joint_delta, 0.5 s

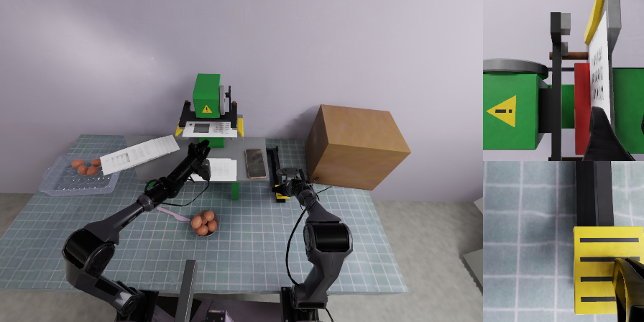R joints 0 98 -61 6 27 -5, 416 -288 85, 47 1 -88, 2 -100 0, 0. L joints -30 95 -71 4 -22 91, 475 54 308, 87 -49 1, 1 0 -100, 32. Camera -69 -65 893, 63 -2 -78, 0 -100 3

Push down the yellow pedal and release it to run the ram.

R500502504501493499500 L497500503490507510501
